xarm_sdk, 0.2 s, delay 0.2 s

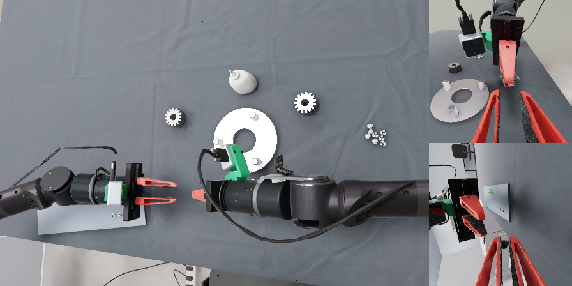R 251 63 109, 0 93 -38, 1 -38 -93, 8. L 254 119 118, -1 -99 -15, -100 1 0, 20. Camera 298 -197 703, 8 36 -93, 3 -93 -36
right.set_servo_cartesian([250.7, 62.8, 108.8, -112.1, -0.5, 0.2])
right.set_gripper_position(72)
left.set_servo_cartesian([254.2, 119.0, 117.6, 179.5, -81.4, -90.1])
left.set_gripper_position(170)

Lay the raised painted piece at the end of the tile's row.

right.set_servo_cartesian([252.0, 63.4, 108.3, -111.7, -0.3, 0.1])
right.set_gripper_position(0)
left.set_servo_cartesian([252.2, 102.5, 114.4, 179.1, -81.8, -89.4])
left.set_gripper_position(176)
